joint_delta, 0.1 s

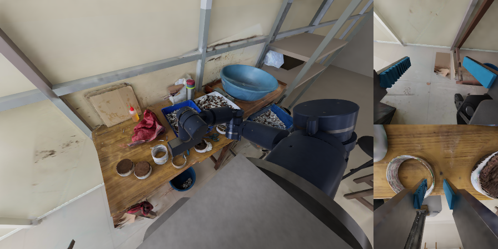R joints 148 -76 20 108 63 -109 -89, 383 -244 42, -2 0 -100, -13 -99 1, 28. L joints -49 -92 104 -120 24 36 -19, 414 424 -108, 72 -1 -69, 0 -100 1, 92. Torso joints 557. Base. Head -38 50. Camera 139 -50 656, 51 -41 -76, -62 -78 1

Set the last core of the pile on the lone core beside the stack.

R513536541553540464503499 B500500501 E500500
